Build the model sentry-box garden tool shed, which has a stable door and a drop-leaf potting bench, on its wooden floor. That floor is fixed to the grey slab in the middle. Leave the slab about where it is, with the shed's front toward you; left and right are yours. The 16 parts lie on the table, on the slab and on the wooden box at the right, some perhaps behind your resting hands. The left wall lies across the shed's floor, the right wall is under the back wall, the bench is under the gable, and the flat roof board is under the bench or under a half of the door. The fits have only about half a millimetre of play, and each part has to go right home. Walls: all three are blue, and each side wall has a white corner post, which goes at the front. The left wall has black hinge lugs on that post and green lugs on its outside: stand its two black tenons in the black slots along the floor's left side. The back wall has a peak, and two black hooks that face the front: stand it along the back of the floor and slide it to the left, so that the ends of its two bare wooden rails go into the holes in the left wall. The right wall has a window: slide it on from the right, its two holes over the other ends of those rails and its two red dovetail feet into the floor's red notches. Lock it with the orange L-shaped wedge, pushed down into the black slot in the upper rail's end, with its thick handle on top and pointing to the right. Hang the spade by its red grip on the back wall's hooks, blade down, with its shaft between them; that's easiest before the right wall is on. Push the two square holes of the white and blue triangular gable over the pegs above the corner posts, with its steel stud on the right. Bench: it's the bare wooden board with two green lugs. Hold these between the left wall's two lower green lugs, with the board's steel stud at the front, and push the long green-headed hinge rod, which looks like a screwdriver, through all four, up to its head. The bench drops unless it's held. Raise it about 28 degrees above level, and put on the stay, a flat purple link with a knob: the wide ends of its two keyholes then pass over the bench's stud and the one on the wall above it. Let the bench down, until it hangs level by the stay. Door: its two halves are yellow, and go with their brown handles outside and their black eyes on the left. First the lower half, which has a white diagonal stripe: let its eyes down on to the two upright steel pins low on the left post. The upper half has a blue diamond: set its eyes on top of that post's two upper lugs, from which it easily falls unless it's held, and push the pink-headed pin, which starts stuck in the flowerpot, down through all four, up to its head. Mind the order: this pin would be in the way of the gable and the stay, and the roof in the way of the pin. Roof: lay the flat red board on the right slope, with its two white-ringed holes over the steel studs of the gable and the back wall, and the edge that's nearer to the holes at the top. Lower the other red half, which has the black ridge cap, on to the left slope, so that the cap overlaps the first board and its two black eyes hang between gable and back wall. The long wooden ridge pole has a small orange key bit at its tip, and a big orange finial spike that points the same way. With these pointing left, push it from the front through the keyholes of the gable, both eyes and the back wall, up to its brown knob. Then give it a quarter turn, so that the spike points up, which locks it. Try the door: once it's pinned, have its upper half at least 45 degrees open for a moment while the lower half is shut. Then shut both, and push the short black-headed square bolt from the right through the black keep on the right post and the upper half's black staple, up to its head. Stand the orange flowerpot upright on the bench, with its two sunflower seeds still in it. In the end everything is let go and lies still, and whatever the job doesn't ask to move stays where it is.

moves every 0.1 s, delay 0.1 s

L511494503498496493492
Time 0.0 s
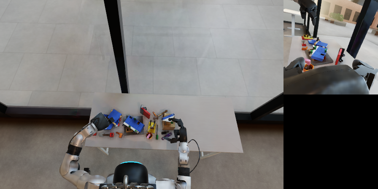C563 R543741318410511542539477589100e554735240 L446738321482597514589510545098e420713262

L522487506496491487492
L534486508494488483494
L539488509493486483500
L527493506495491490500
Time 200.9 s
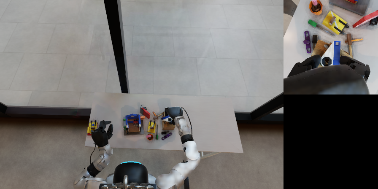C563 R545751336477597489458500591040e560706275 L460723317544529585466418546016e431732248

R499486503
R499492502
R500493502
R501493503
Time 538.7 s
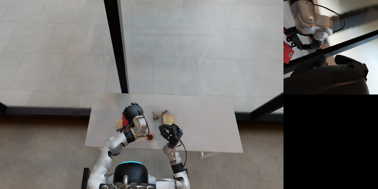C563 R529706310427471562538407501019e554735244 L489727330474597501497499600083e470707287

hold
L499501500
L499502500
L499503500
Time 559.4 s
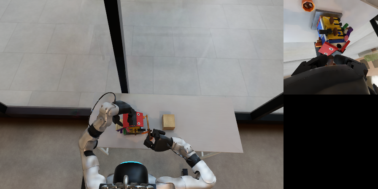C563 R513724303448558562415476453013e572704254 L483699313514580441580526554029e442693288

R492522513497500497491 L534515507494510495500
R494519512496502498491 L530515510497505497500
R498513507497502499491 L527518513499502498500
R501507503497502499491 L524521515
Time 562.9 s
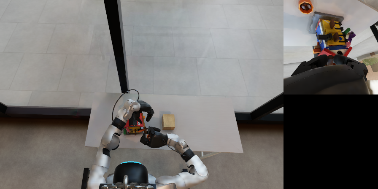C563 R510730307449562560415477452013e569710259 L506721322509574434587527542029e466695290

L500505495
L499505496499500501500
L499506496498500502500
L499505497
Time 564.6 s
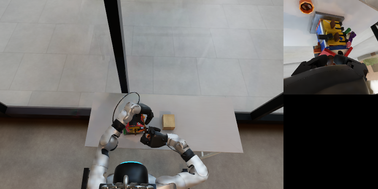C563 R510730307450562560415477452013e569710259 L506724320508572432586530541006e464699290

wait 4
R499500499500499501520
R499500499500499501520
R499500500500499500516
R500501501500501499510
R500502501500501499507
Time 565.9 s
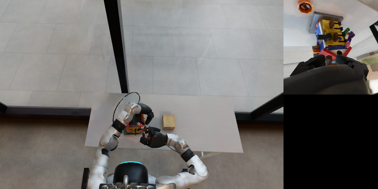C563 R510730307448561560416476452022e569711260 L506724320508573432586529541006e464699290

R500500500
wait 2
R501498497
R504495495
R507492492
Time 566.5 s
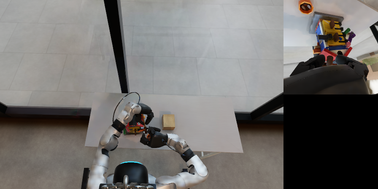C563 R510731307449562560416477452023e569710259 L506724320508573432586530541006e464699290

R508488491
R508486490501501500500
R508485490
R505489493
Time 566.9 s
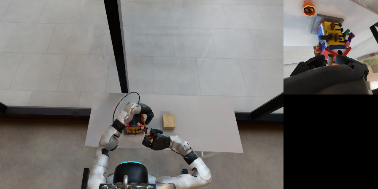C563 R513728303450562560415478452023e571707256 L506724320508573432586530541006e464699290

R502493497
R500496500
R501498500
hold
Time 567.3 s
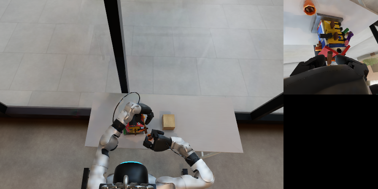C563 R514726302450562560415478452023e572704254 L506724320508573432586530541006e464699290

hold
hold
hold
hold
hold
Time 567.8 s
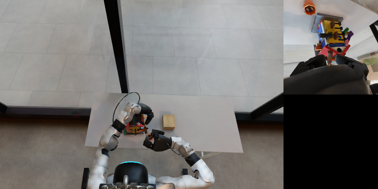C563 R514726302450562561415477452023e572704254 L506724320508573432586530541006e464698290

R500500500499500500506 L496497500
R500500500499500500506 L492493500
R500500500500500500506 L487488499
R500500501500500500505 L484486498
R500500501500500500505 L478483498500500499498
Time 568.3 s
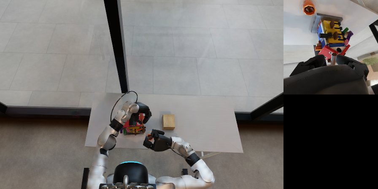C563 R514726302449562560415477452024e572704254 L502721321507574433585531542006e461698290

R500500501500500500505 L475480497500501500498
R487496498504503497500 L473480496
R472490495507507494500 L473480496
R463485492510508493500 L475482496499501499498
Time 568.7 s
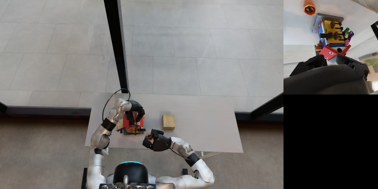C563 R512725302453562562413480454025e572705255 L492715321506574433584532543006e453696290

R460487492511508493500 L473483497
R460492492511509493500 L470483497500502500498
R461496492510508493500 L469484497
R462501492510509492500 L468490497500502501498
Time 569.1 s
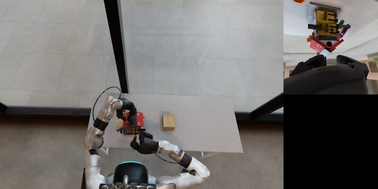C563 R498721300464557574408492462025e568711260 L481709320505574433584534543006e447694289

R462505493510510491500 L467497497500502501498
R465508492509509491500 L469502497500502501498
R470511495508508491500 L480515498500501501498
R475512497508506492500 L492523499e490507495
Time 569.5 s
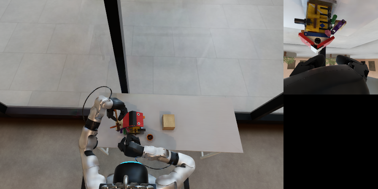C563 R485721298477551583404503471025e557721269 L470709320501574433583536542006e441694288

R478512499507505493500 L499526499500501501498e492508496
R483510500506505495500 L500522498
R488508502504503497500 L504519498
R493506503503502498500e494497507 L505514499
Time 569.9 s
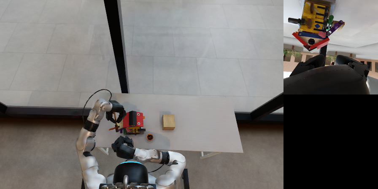C563 R478725299486547587403512478025e548725273 L469717319499574433583538541006e438696286

R494504503e497493508 L505512500
R494502501 L505510500
R495503501 L504510500
R495502501 L504509500
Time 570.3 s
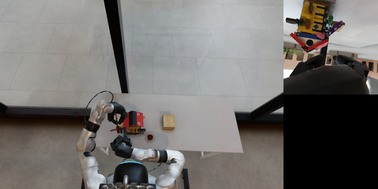C563 R476727300489547588403514480025e547724275 L470720319499574433584537540006e439698286

R495501501502500500500 L504509500
R494500501e497494507 L504508500500500500498
R495499499e498493507 L503505500
R496499498 L502503500
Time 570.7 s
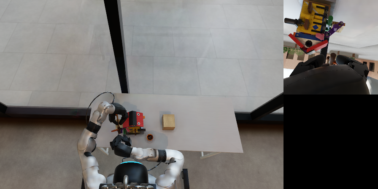C563 R475728301489546588403515481025e546724276 L471723319499574433583538540006e439699286

R498500497 L502502500
R498499498
R498498498
R498498498
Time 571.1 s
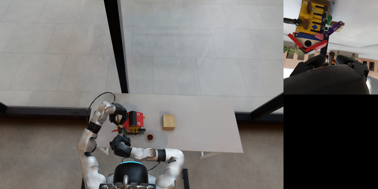C563 R475728301489546588403515481025e546723277 L472723319498574433583538540006e439700286

R498498499
R499499499
hold
hold
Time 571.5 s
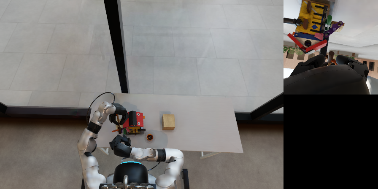C563 R475728301489546588403515481025e546723277 L472724319499574433583538540006e439700286

hold
R498501505
R498503509501500500500
R499504511
R499503511
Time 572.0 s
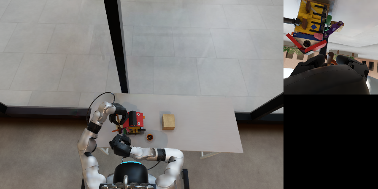C563 R475729302489545588403515480025e546723277 L472724319499574433583538540006e439700286

R498502510501500500500e499490508
R498502510e499489509
R498504507500500500500
R500507507
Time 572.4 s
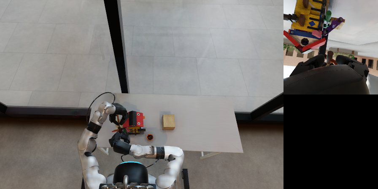C563 R474729305488543589403515480025e545720279 L472724319499574433583538540006e439700286

R500505509
R500503507e499491506
R500501504e499491506
hold
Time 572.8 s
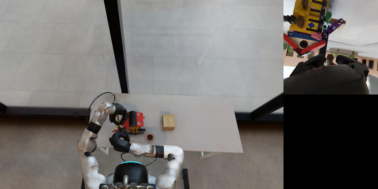C563 R473730307488543590403515480025e545719280 L472724319499574433583538540006e439700286

R502503502
R502501503
R502501503
R501500502
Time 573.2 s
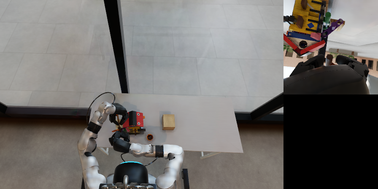C563 R473730307488544589403515480025e545718281 L472724319499574433583538540006e439700286

hold
hold
R500499501501501500473
R500499501501501500473
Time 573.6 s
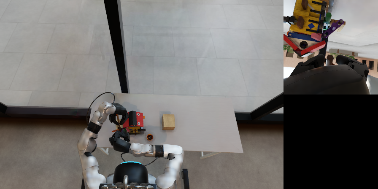C563 R474731307489544589403515480023e545718281 L472724319499574433583538540006e439700286

R500500500501500500482
R499500500501500500490
R499499499501500500490
R500500500501500500490
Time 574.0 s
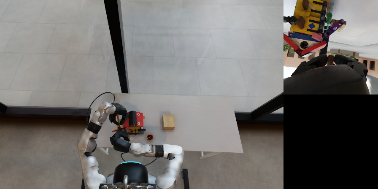C563 R474731308490544589403516481013e545718281 L472724319499574433583537541006e439700286

hold
hold
hold
hold
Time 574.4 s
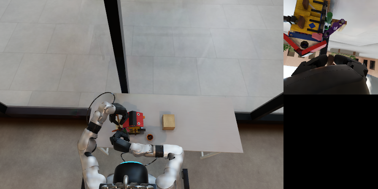C563 R474731308490543590403516482013e545718281 L472724319499574433583537541006e439700286

L499500500500500500520
L499500500500500500520
L499500500500500500514
L500500500500500500510
L500500500500500500508
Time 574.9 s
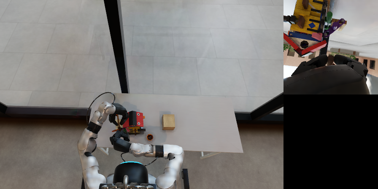C563 R474731308490543590403516482013e545718281 L472724319499574433583538540014e439700286

L500500500500500500506
L500500500500500500505
L500500501500500500505
L500500501500500500505
L500500500500500500505
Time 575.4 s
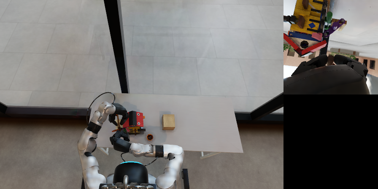C563 R474731308490543590403516482013e545718281 L472724319499574433583538540016e439700286

L500499500500500500505
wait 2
L500496502
L500493504
L501488506
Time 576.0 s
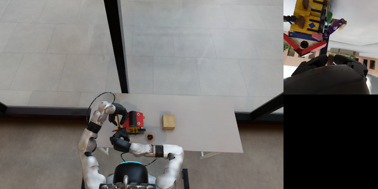C563 R474731308490543590403516482013e545718281 L472723319499574433583538540016e440699286

L501486507
L501484508
L501483508
L501489505
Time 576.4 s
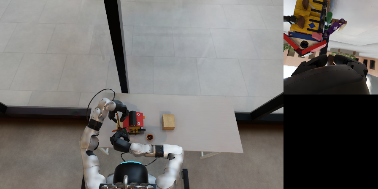C563 R474731308490543590403516482013e545718281 L472718322498575433583539540016e443696288

L500495502
hold
hold
hold
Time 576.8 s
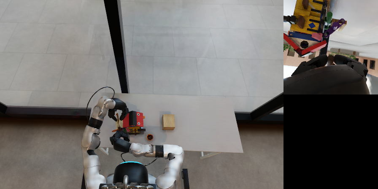C563 R474731308490543590403516482013e545718281 L472717323498574433583539541016e444694289

L501498500
hold
hold
hold
